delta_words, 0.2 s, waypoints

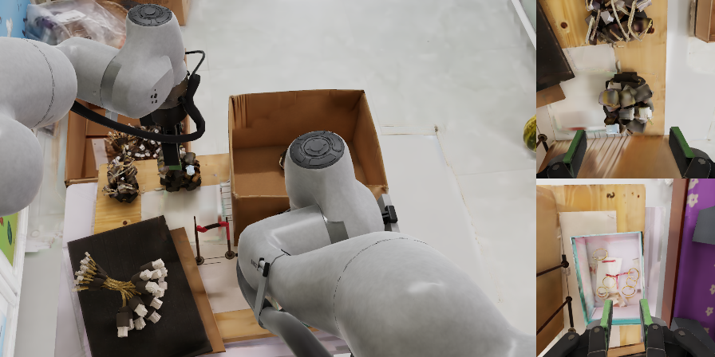R 97 959 503, 11 99 4, 17 2 -99, 29. L -182 1003 791, 0 100 0, -7 0 100, 85. Camera 1120, 0 81 58, 100 0 0

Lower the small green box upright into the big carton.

R left 1 down 46 near 22 tipnear 1 ccw 2 tipleft 1 close 1 L away 1 tipaway 0
